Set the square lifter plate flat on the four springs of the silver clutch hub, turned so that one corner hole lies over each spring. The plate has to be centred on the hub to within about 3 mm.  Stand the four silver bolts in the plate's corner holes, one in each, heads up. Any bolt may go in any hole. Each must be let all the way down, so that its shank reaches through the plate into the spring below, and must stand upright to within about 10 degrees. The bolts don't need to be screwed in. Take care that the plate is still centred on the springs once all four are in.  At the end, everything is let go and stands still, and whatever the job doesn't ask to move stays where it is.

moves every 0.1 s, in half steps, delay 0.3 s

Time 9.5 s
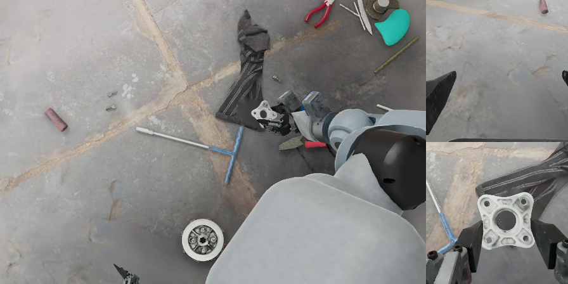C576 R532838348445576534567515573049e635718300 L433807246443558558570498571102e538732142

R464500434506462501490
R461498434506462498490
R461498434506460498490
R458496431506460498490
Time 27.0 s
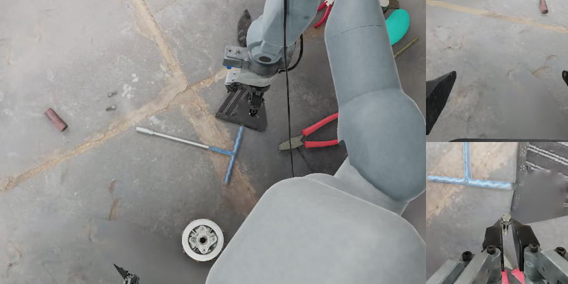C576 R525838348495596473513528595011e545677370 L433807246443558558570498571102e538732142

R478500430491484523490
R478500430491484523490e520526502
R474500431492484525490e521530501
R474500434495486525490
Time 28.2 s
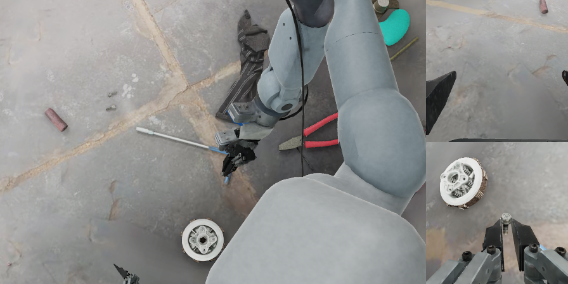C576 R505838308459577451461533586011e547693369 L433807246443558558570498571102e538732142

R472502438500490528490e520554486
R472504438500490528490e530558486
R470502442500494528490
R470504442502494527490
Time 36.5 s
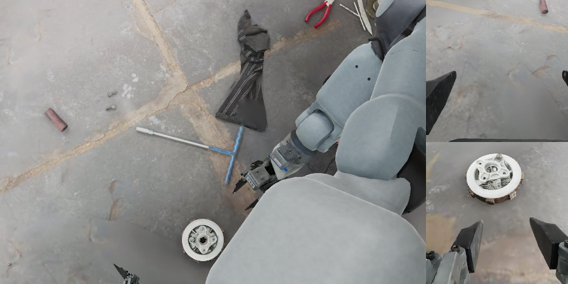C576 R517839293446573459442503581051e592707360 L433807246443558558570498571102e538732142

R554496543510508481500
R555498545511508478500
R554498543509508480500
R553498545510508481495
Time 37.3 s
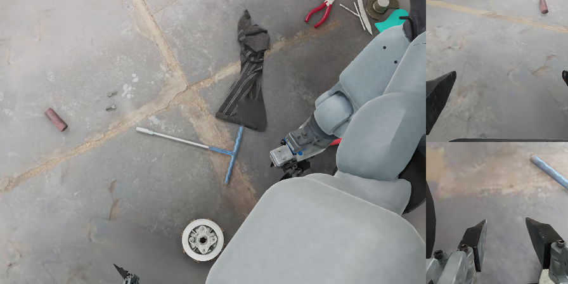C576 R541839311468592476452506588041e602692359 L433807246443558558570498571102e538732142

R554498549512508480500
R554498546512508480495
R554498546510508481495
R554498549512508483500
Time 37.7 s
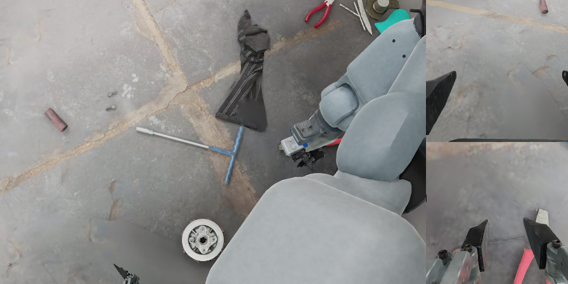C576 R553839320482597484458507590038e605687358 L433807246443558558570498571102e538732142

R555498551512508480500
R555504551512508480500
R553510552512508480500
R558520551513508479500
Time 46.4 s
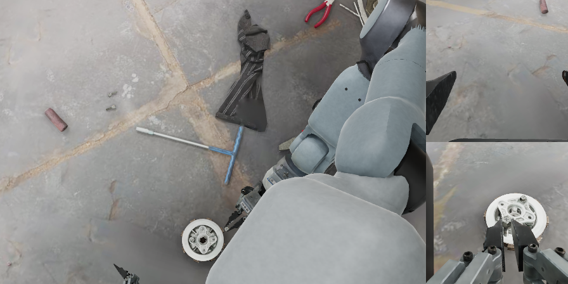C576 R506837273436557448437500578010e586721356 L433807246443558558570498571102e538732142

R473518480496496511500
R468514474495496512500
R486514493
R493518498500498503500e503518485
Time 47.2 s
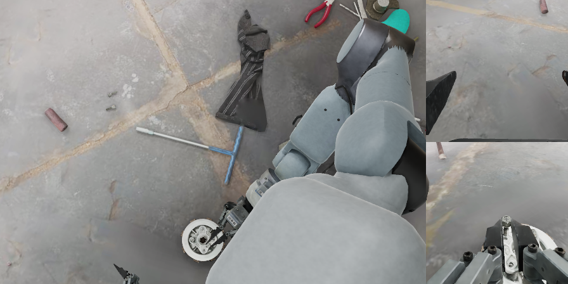C576 R495840264431543442434496575010e579734349 L433807246443558558570498571102e538732142

R495514497
R495514497500498503500
R493512498
R498510501e507510489
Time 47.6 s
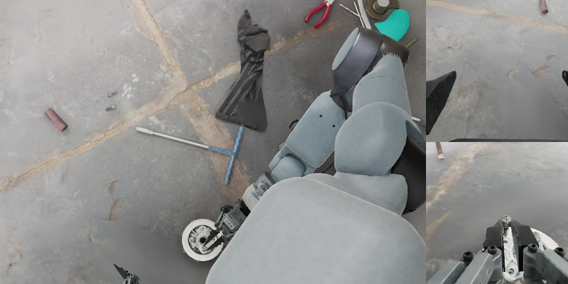C576 R493843262431542441434495575010e577737347 L433807246443558558570498571102e538732142

R501504502e509504492
R503504503
R502506506
R504504505
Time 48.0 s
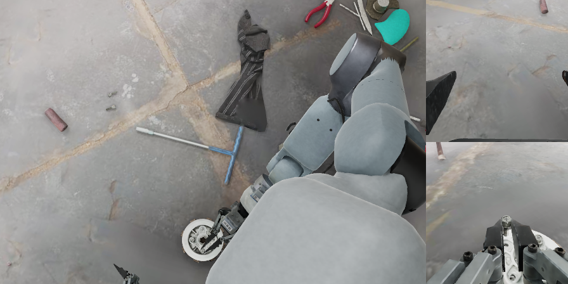C576 R492844261431540440433495574010e576739345 L433807246443558558570498571102e538732142

R504504505
R503502503
hold
hold
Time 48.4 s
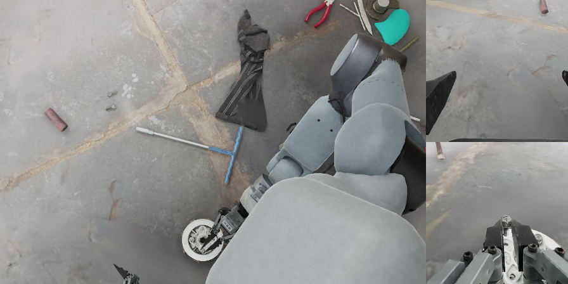C576 R492844261430540440433495574010e577739345 L433807246443558558570498571102e538732142

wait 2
R503508503
R504512502
R503510497
R501504494
R499504496
R497504497
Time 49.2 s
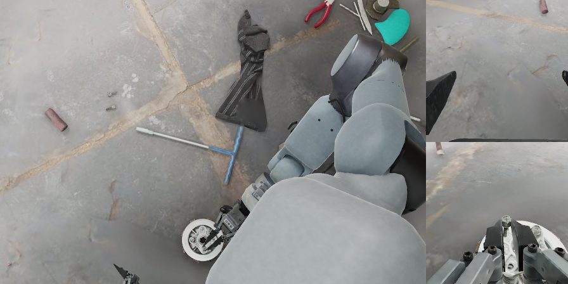C576 R493846262431541441433494574010e577739345 L433807246443558558570498571102e538732142

R498504494e508508488
R499504496e510510487
R497506497
R499508498
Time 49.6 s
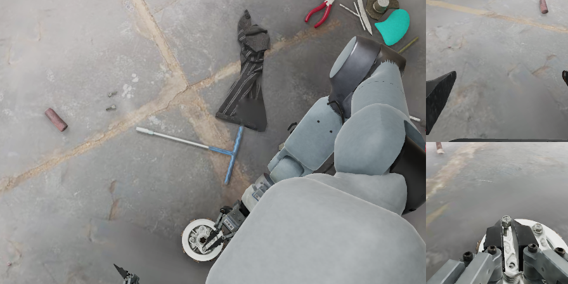C576 R493847262431541441433494574010e577740344 L433807246443558558570498571102e538732142

R500508497
R499502496
R499500496
R499498496
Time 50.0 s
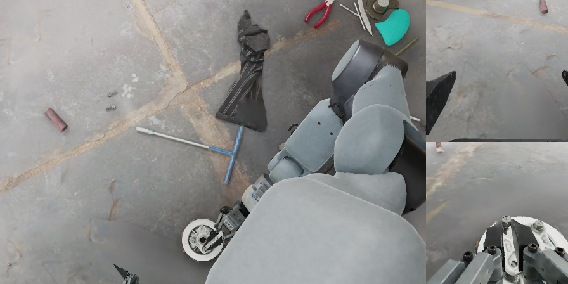C576 R493849262431541441433494574010e578741342 L433807246443558558570498571102e538732142

R499498496
R499498496
R497498497
R497500497
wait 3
R500504500
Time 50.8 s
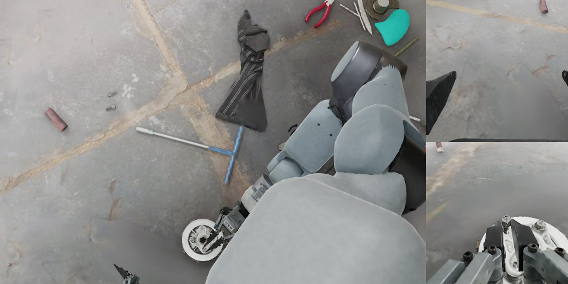C576 R493849262431541440433494574010e577742342 L433807246443558558570498571102e538732142

R498510501
R498510501
R498510501
R500506500500500500511
R500502500500500500511
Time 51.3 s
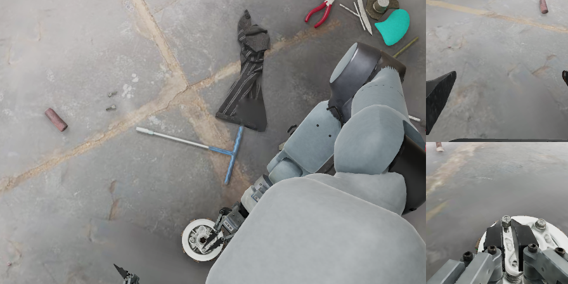C576 R492850262431540440433494574010e577742341 L433807246443558558570498571102e538732142

R500500500500500500508
hold
hold
hold
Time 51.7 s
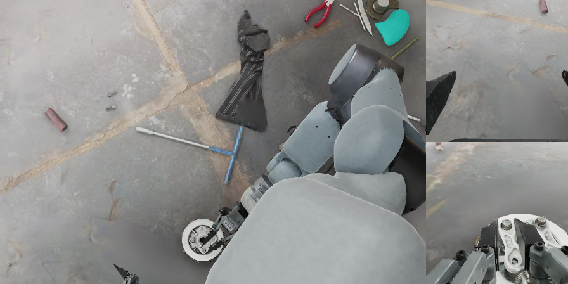C576 R492851262431541440433494574019e577743341 L433807246443558558570498571102e538732142

hold
R510484510500500500520
R520466517500500500520
R527458527500500500532e545464520
R527456527498500501522e545464517
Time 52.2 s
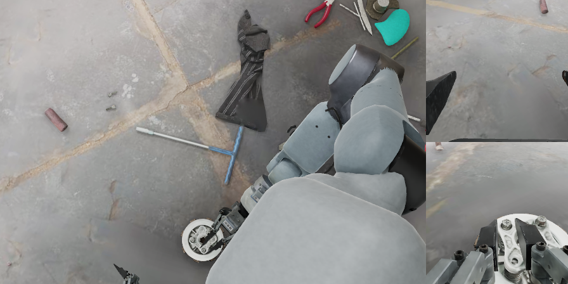C576 R493850262431540440433494574023e577742341 L433807246443558558570498571102e538732142

R516474516498502501513
R505490503
R499494496
hold
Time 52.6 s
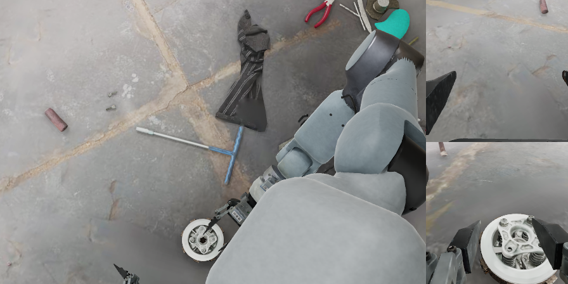C576 R498844267431540440433495574057e584736345 L433807246443558558570498571102e538732142

hold
hold
hold
hold
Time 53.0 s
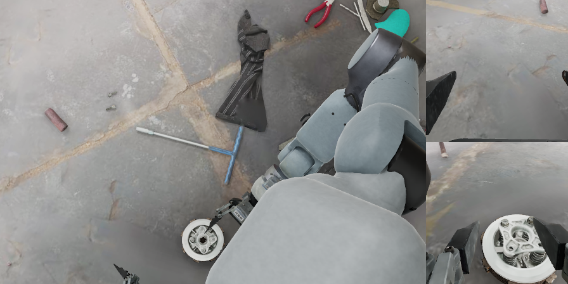C576 R498843267430540440433495574058e585735346 L433807246443558558570498571102e538732142

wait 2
R490486516515494506500
R480472529529488513500
R462468542532488517500
R459476542532488517500
R462484545531486516500
R461490547533486514500
R460494549533486514500
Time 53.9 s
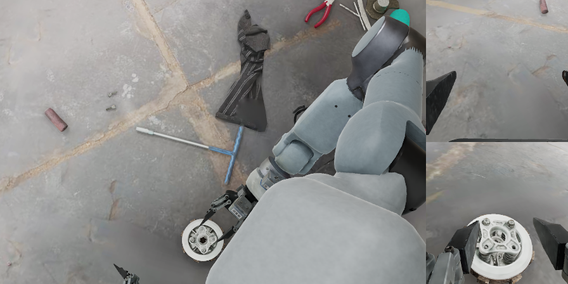C576 R494839273432546443429474565058e586730349 L433807246443558558570498571102e538732142

R461494547533486514500
R463496549533484514496
R463496549531484513500
R463498549533484512500e495492507
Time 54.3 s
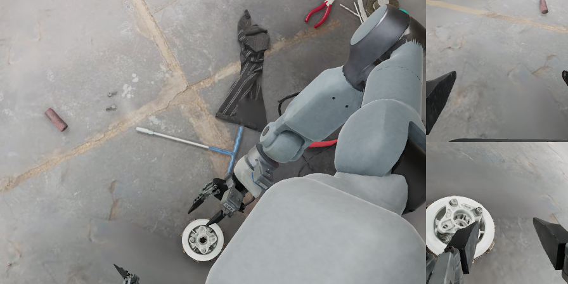C576 R488838282433552448426453548058e584727353 L433807246443558558570498571102e538732142

R463498549533482512500e494494505
R463498549533482512500
R464500551532482510500
R463498549532480510500
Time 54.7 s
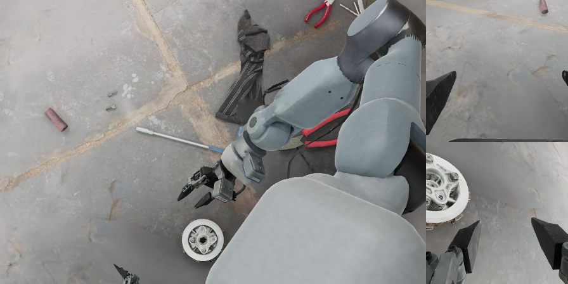C576 R481838291434558452427437525055e582725355 L433807246443558558570498571102e538732142

R463500549532480510500
R463500549530480509495
R464502548532480507495
R463502549532480507500
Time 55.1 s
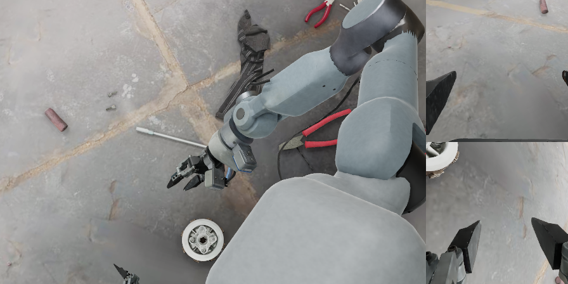C576 R474837301436563457431428498055e579723357 L433807246443558558570498571102e538732142

R464500548530478509500
R464500551532478507500
R464502551531478506500
R461502547531476506500
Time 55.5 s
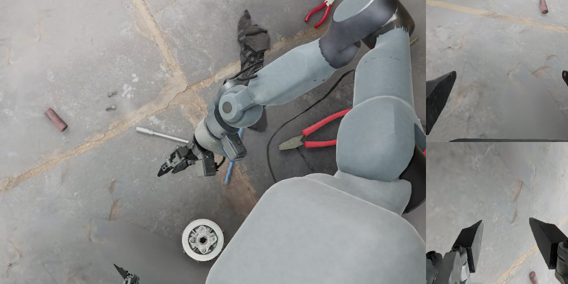C576 R467837310438569462438428471050e574721359 L433807246443558558570498571102e538732142

R464502551531476506500
R464502551529476504500e474500503
R464502551531476503500e473500502
R461500550529476504495
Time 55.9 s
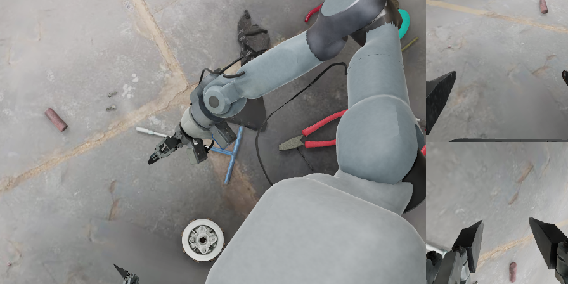C576 R460837320440574468449434445050e569720361 L433807246443558558570498571102e538732142

R461498550528474503495
R465500552528474503500
R462500552528474503500
R465502552528474500500
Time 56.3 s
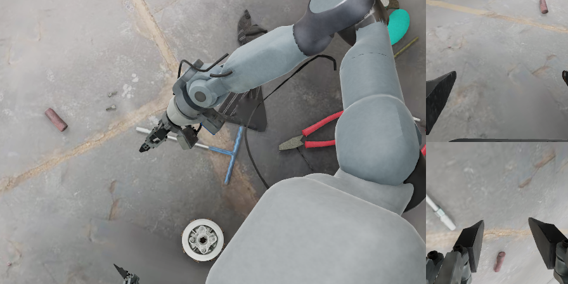C576 R453838329444578473463448423047e563719362 L433807246443558558570498571102e538732142

R464500551528474500500
R464502551527474501500
R464508551527474501500
R465514552528472500500
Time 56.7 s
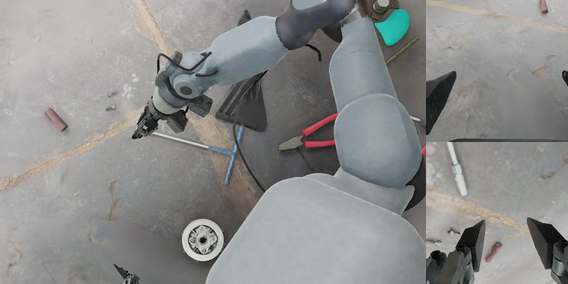C576 R447838339448583479481465408045e554717363 L433807246443558558570498571102e538732142

R467516551527472498500
R470522551526472497500
R471528550527472495500
R474532544526474497500
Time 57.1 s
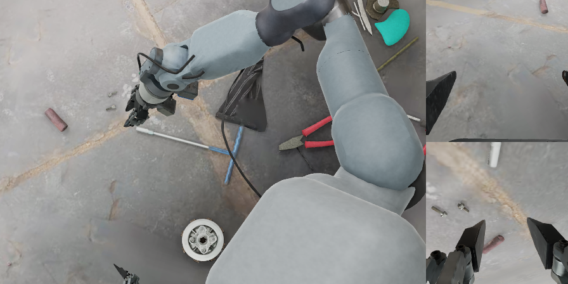C576 R440840348451586485502484401045e545715362 L433807246443558558570498571102e538732142

R477530535522478498500
R486526530516484497500
R488520526512488498500
R488516523507492499500
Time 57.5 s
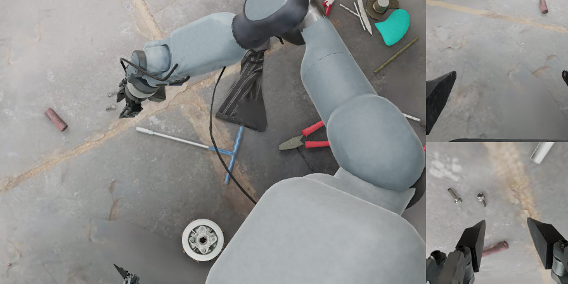C576 R435846355456589491522501402045e534715360 L433807246443558558570498571102e538732142

R490514516507496499500
R493512514507496499500
R495514509504494499500
R493512511504496499500
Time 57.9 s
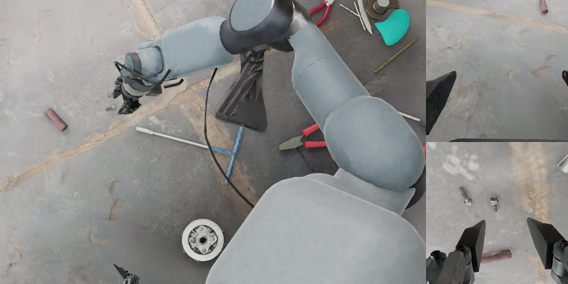C576 R432850359457590494530508405045e528717357 L433807246443558558570498571102e538732142

R495512512504496499500
R495510507
R498506507
R498502504
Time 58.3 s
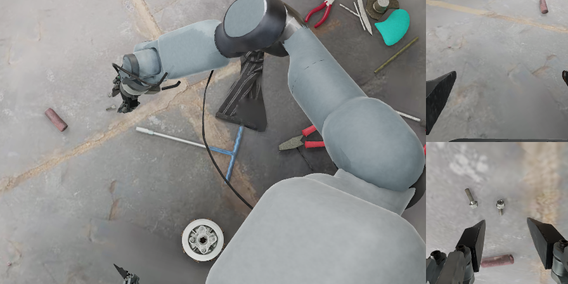C576 R431852361458591495533510406045e525718355 L433807246443558558570498571102e538732142

hold
hold
hold
hold
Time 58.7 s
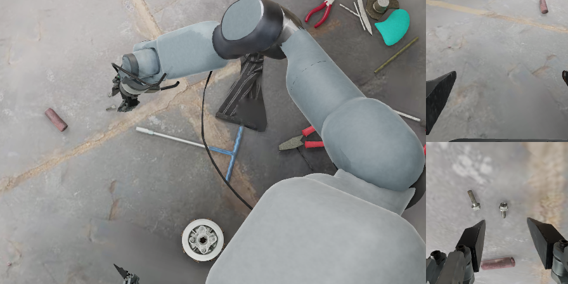C576 R431853362458591495534511407045e524719353 L433807246443558558570498571102e538732142

hold
R490514500500500500491
R480524501500500500491
R483524501502500499494
R492522509503500500491
R496520508501500502492
R501520504500502500495
R500516503
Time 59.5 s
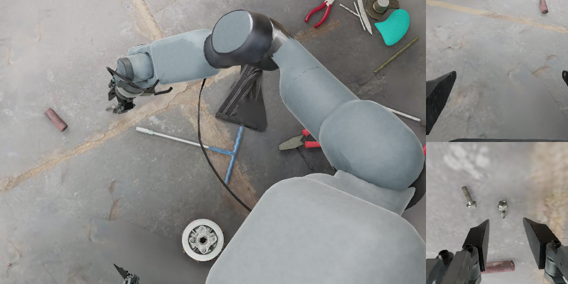C576 R427857361458591495535511407036e520723349 L433807246443558558570498571102e538732142

R500514503
R500514503
R500512503
R500508503500500500490
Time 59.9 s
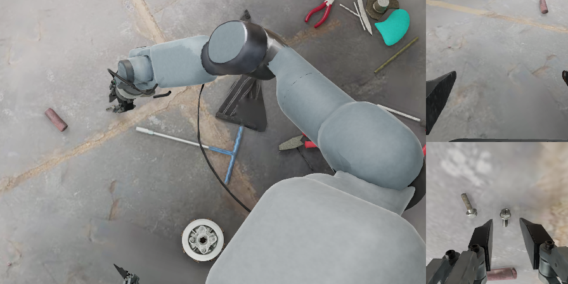C576 R427861361458591496534511407030e518726346 L433807246443558558570498571102e538732142

R500504503500500500490
R501504502502500499489
R500504500500500500494
R500502500500500500488
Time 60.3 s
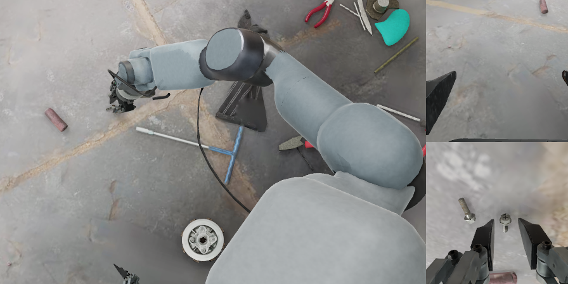C576 R427863362458590495534511407024e517728344 L433807246443558558570498571102e538732142

R503502503500502500490
R501500502500502500494
hold
hold
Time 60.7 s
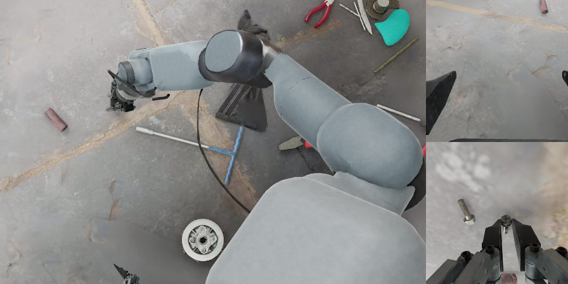C576 R427863362458591495535511407011e517728343 L433807246443558558570498571102e538732142

hold
R501500502500500500504
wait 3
R503472497497504500500
R505444493493506498500
R505428481483514498500
R507430461473522499500
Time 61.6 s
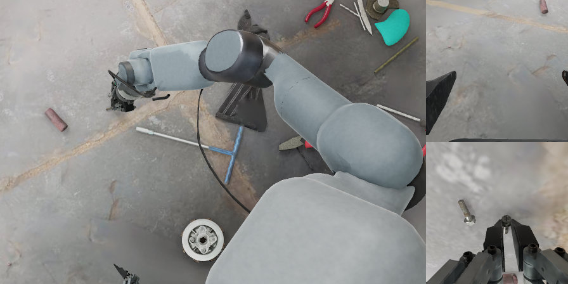C576 R428863362458591496534511406010e518727344 L433807246443558558570498571102e538732142

R517438452471524496500
R520440455471524496500
R522446448471524496500
R529454447471524493500
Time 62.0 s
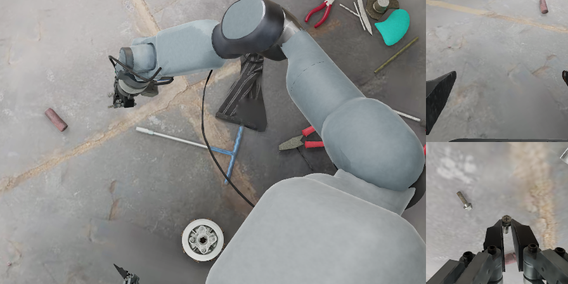C576 R432851359460591489520497402010e526719355 L433807246443558558570498571102e538732142

R534466441472522492500
R536476439474524490500
R542488434473524489500
R540492436473524489500
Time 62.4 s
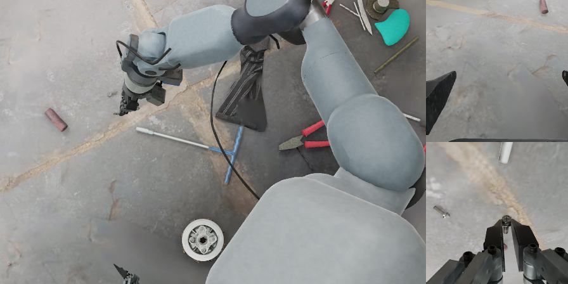C576 R438841350461589478501476403010e536715360 L433807246443558558570498571102e538732142

R541496437471524487500
R543498439473522486500e519496505
R544500440474522485500e514492507
R544502443476522484500
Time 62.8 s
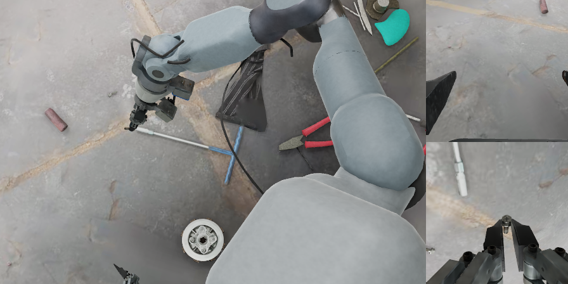C576 R446838337464587467480458412010e544716362 L433807246443558558570498571102e538732142

R544500443476522484500
R546502439475522482500
R544500440475522482500
R544500440476522481500e508496504
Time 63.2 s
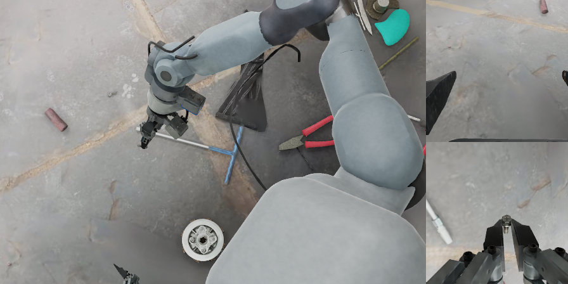C576 R455838326466584457459446427010e548716363 L433807246443558558570498571102e538732142

R547500441477522478500e504494505
R547502443477518478500
R543500446477520478500
R549504444478520477500
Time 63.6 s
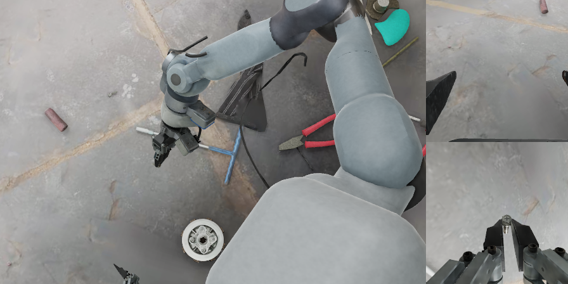C576 R464838313470579447440441447010e553717363 L433807246443558558570498571102e538732142

R548502442478518477500
R547502441477518475500
R545502442478518474500
R548504442480518473500
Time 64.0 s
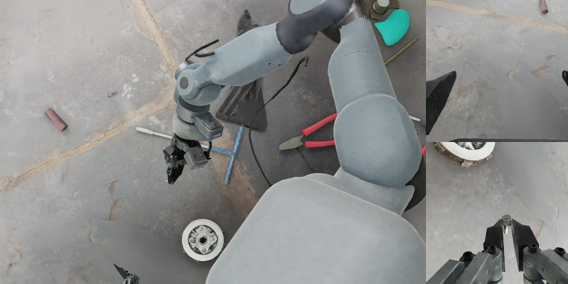C576 R473837302473574438423445467010e555718362 L433807246443558558570498571102e538732142

R548502442480518473500
R548502442480516473500
R548506442479514471500
R548508442480514470500
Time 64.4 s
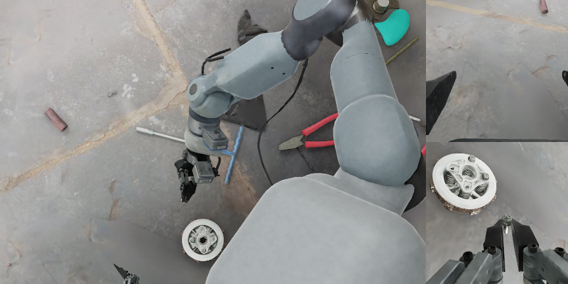C576 R482837290478567430410457488010e557720361 L433807246443558558570498571102e538732142

R529508466490508482500
R524512472491506486500
R523512465488510482500
R529516463489508480500
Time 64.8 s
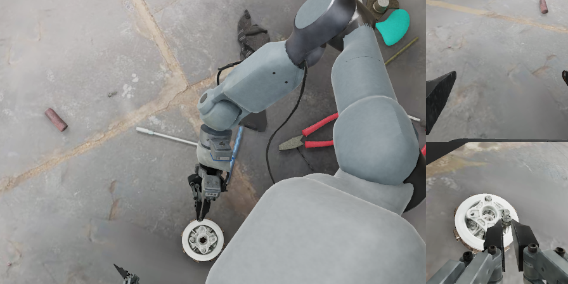C576 R491838279482561423403475503010e558723359 L433807246443558558570498571102e538732142

R517512480495504488500
R510514490496502493500
R508518488496502493500
R510520487496502493500
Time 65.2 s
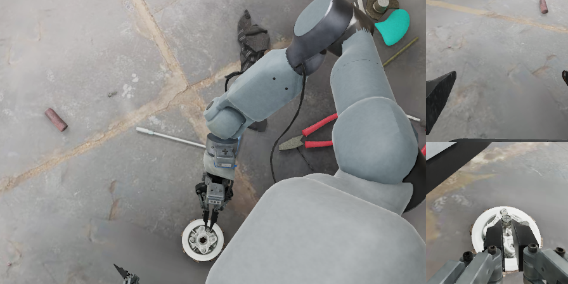C576 R496840273484557419401487510010e558726358 L433807246443558558570498571102e538732142

R510516490498502494500e505518488
R508514491499502496500e508516488
R506514492497502497500
R505514493497502497500
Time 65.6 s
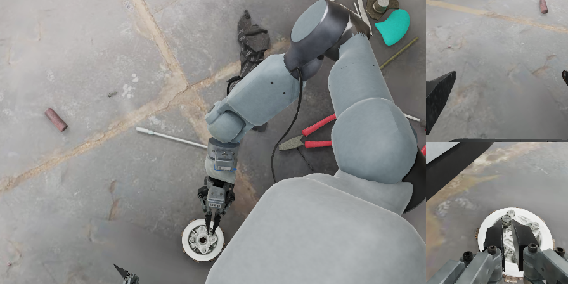C576 R497842271486556418401492512010e557729356 L433807246443558558570498571102e538732142

R504512492498502494500
R502508493
R500504497
hold
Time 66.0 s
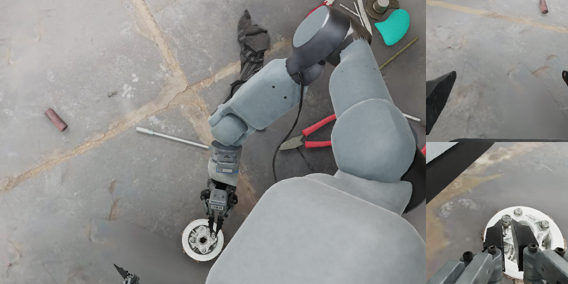C576 R499845269486555417401495514010e558731354 L433807246443558558570498571102e538732142

hold
R500508500
R501514502
R501512502
R500508500
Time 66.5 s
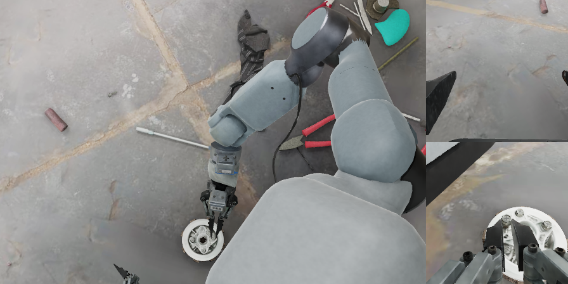C576 R499845269486554417401496514010e557732354 L433807246443558558570498571102e538732142

R499508498
R500508497
R502508499
R500508500e509510492
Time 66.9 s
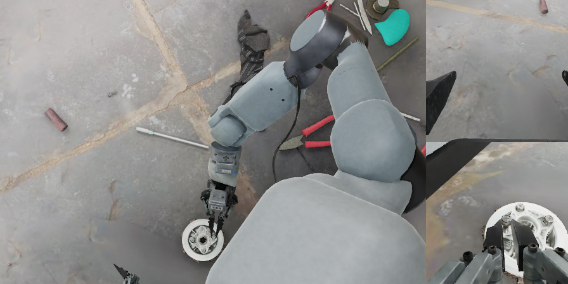C576 R499847269486555417401496514010e557733353 L433807246443558558570498571102e538732142

R499508498e508512491
R499508498
R500510500
R500506500
